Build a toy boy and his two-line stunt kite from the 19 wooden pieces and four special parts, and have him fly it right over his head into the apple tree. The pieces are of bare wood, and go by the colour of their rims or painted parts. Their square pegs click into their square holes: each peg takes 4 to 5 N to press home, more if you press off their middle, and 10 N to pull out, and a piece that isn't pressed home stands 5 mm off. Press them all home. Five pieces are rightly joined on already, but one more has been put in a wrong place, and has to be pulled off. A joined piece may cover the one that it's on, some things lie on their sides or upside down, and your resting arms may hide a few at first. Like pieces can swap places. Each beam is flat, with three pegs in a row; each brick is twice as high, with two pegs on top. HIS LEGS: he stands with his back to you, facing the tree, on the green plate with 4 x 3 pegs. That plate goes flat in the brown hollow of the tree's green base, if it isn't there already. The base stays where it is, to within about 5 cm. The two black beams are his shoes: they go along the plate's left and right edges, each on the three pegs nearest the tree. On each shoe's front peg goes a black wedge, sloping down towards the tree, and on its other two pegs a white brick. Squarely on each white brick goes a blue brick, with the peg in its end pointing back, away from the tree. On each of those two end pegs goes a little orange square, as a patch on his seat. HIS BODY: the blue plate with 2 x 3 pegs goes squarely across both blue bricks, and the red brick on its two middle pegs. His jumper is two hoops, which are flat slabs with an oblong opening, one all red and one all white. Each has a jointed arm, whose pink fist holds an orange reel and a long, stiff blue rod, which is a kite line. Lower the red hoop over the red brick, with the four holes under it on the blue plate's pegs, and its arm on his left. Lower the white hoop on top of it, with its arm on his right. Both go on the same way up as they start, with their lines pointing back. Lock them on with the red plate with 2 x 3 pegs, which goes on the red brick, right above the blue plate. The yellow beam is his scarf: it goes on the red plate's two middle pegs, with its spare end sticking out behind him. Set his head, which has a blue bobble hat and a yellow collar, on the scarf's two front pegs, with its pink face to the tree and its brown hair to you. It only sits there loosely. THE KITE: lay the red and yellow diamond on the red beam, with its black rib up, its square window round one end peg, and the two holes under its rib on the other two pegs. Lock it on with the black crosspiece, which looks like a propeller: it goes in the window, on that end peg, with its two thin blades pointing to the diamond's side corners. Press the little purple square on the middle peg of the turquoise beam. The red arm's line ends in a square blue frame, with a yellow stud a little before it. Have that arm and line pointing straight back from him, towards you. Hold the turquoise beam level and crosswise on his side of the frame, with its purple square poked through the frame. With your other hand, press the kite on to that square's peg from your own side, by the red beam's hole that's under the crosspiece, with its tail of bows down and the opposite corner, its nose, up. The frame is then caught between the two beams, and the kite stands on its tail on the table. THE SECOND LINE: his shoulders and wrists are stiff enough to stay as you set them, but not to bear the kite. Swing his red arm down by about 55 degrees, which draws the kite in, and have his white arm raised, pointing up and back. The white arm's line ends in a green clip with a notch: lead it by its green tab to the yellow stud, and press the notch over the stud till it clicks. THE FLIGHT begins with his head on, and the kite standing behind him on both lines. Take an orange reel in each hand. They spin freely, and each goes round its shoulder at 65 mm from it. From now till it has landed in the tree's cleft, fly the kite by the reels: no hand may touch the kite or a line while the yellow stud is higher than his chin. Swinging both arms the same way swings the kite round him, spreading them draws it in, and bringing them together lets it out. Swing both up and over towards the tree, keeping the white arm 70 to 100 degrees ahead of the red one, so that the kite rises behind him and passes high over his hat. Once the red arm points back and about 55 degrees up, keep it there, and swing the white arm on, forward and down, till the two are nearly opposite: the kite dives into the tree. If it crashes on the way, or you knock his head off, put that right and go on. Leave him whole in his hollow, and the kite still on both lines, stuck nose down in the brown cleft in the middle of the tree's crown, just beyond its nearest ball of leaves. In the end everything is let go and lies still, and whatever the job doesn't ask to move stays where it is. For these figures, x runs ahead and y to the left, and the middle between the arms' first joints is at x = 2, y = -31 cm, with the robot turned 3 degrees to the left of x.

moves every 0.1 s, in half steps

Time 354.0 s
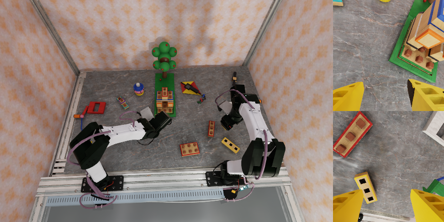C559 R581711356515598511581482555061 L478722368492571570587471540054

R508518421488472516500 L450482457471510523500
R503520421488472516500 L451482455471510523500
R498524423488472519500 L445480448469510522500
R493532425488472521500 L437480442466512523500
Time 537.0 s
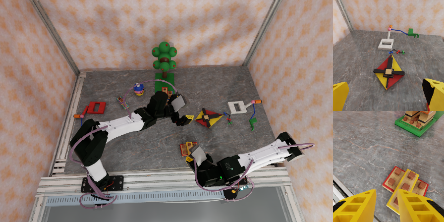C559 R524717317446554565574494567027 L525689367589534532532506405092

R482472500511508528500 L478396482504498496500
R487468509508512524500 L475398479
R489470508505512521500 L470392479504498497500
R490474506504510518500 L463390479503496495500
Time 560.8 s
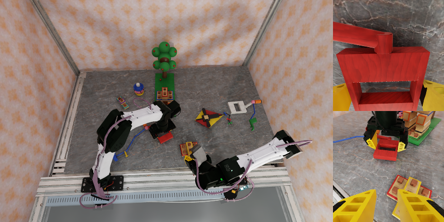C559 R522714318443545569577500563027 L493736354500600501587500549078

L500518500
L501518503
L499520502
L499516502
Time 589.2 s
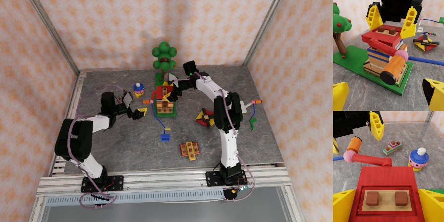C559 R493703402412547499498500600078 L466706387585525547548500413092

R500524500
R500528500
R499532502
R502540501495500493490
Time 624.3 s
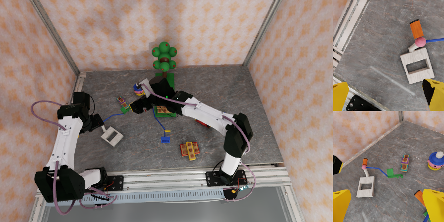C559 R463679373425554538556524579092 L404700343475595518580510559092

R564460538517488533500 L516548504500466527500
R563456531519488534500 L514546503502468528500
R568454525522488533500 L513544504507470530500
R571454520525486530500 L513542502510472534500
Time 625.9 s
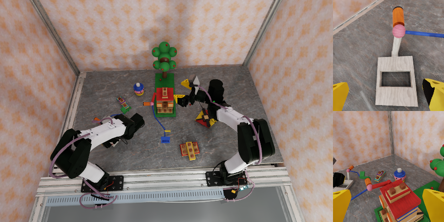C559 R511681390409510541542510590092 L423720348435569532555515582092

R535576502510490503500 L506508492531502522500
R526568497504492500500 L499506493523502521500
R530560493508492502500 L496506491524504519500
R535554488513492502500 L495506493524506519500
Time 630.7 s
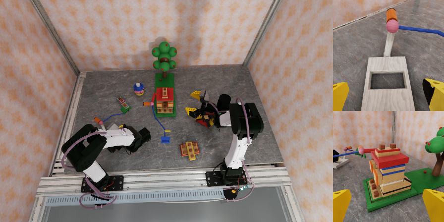C559 R527708390407504536536499593092 L425727348430550551559500581092

R498504499
hold
hold
L496508504
L492514507
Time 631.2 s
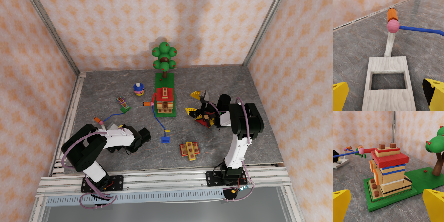C559 R527708390407504536536499593092 L425727348429550550558502581092

L493518510
L502514514
L507514517507502495500
L506514519507500495500
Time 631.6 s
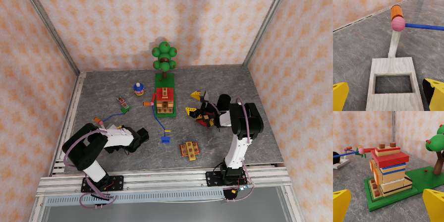C559 R527709390407505536536501593092 L423729348428549549558504581092

L504518518507500495500
L504518520505500494500
L507512517505502494500
L510508516507502495500
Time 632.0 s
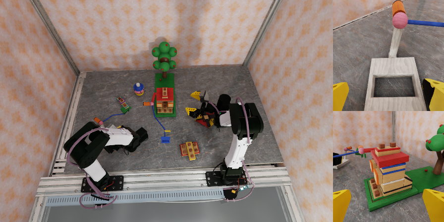C559 R527709390407505536536501593092 L421731348427549548557504582092

L513506515507502495500
L512504513507502495500
L512502513507502495500
L512502513507502495500
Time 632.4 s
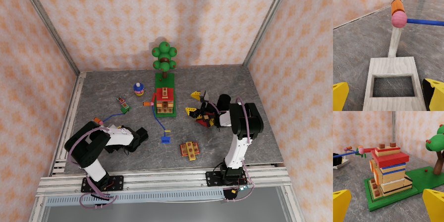C559 R527709390407505536536501593092 L422732349427549548557504582092

L512502513507502495500
L512502513505502494500
L510502512505502494500
L512502513505502494500
L512502513507502495500
L510502512507502495500
L510502512507502495500
L510502512507502495500
L512502513505502494500
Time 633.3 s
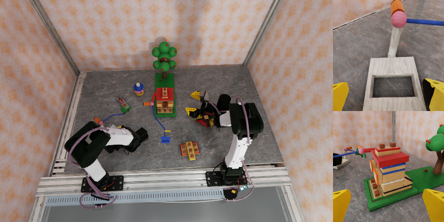C559 R527709390407505536536501593092 L422732349427549548557504582092

L512502513506502492500
L509500509505500494500
L509500509505500494500
L507500508504500496500
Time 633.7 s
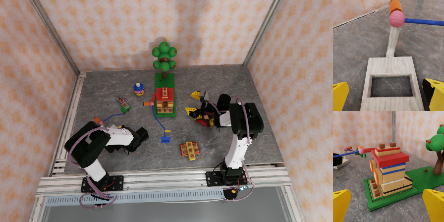C559 R527709390407505536536501593092 L422732349428549549558504582092

L507500508504500496500
L507500508504500496500
L507500508504500496500
L507500508504500496500
L507500508504500496500
L505500507
L504498504
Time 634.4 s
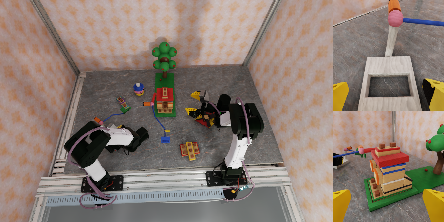C559 R527709390407505536536501593092 L422732350428549549558502582092

L504498504
L503498504
L503498504
L503498504
L503498504
L503498504
L503498504
L503498504
L504498502
L504498502
L499506506
L496514507
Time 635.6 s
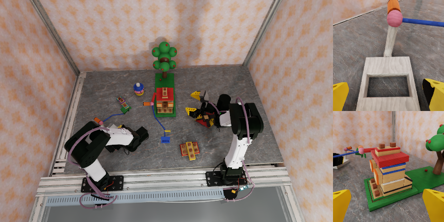C559 R527709390407505536536501593092 L423732350429550550557501582092

L494518508
L494518504
L492518503
L492518503
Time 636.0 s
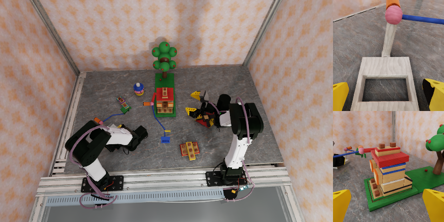C559 R527709390407505536536501593092 L422734352429550550557500582092

L490520502
L489520504
L494516504
L496510503
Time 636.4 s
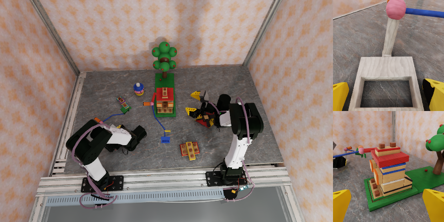C559 R527709390407505536536501593092 L420737352429550549557500582092

L500506500
L496504498
L497504496
L496504496
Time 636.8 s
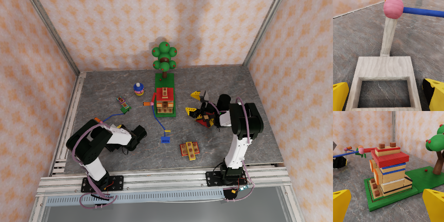C559 R527709390407505536536501593092 L421737353429550550557500582092

L496504496
L496504496
L496504496
L496504496
L496504496
L497504496
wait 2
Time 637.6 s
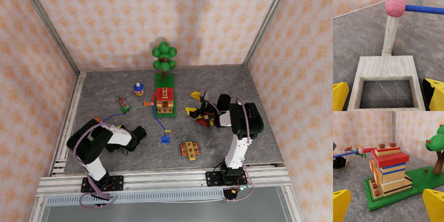C559 R527709390407505536536501593092 L420737352429550550558501582092

hold
hold
L500500500499500497460
L500500500499500497460
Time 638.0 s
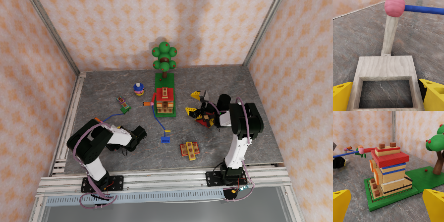C559 R527709390407505536536501593092 L420737352429550550558501582078

L500500500498500499460
L500500500499500497460
L501500498499500497460
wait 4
L509470509501500494490
L517440520503502490490
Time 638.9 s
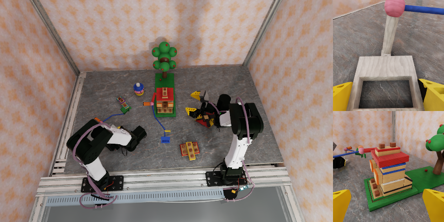C559 R527709390407505536536501593092 L420737352429550550558501581078

L536424536494506486490
L552418553483510480490
L561422557470516479490
L558426549462522477490
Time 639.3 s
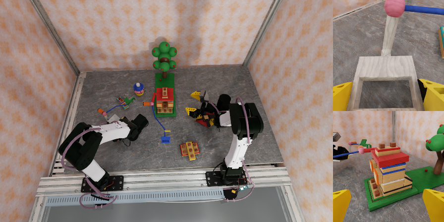C559 R527709390407505536536501593092 L428725361437559550561498579078

L556420541461528476490
L556412537463532475490
L555402529466536474490
L553396524469540473490
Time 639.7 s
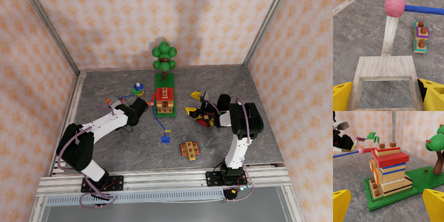C559 R527709390407505536536501593092 L436713369452574547571502570078

L548388515473544473490
L547382510478546473490
L544376502483548471490
L542374496487550471490
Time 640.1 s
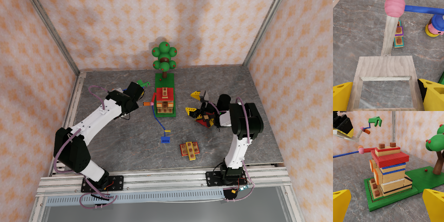C559 R527709390407505536536501593092 L442700373467582547582501557078

L538370487492552471490
L537368480495552473490
L535370475500554473490
L535372470504554475490
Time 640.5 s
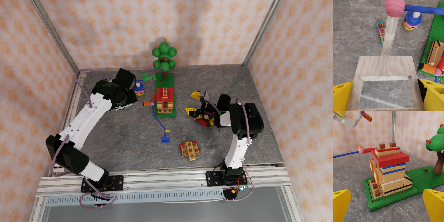C559 R527709390407505536536501593092 L445681373489587548594493535078

L545404482502556479490
L555432496499558479490
L567468513497558483490
L577494529495558484490
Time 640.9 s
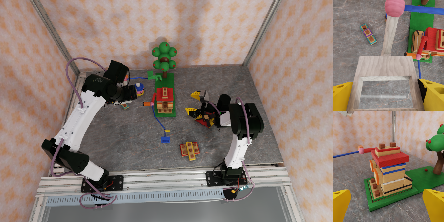C559 R527709390407505536536501593092 L450673372505588547599489511078

L583506539496558485490
L585500545500560482490
L584484546509558478490
L585472549514558476490
